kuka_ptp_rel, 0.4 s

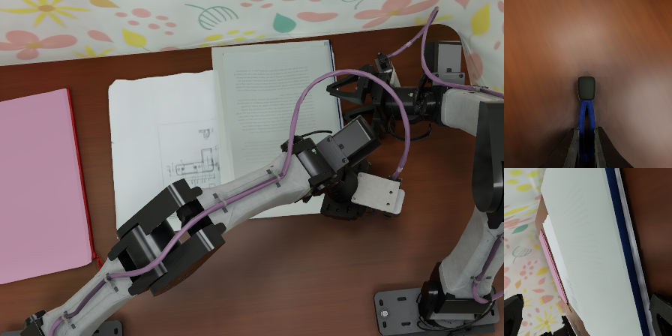R joints -7 114 53 -7 -61 31, 368 -203 49, 27 84 -46, -27 -39 -88, 89. L joints -63 143 109 -31 29 43, 186 -226 14, -26 -55 -79, -92 39 3, 10. Camera 12 -4 1018, 25 -3 -97, -10 -99 0

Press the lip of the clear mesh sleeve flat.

R: PTP_REL {A1 2.82, A2 -0.76, A3 -1.46, A4 4.35, A5 1.29, A6 4.55}
R: GRIP(89.6)
L: PTP_REL {A1 0.08, A2 -0.09, A3 -0.12, A4 -0.10, A5 -0.01, A6 -0.23}
L: GRIP(0.0)
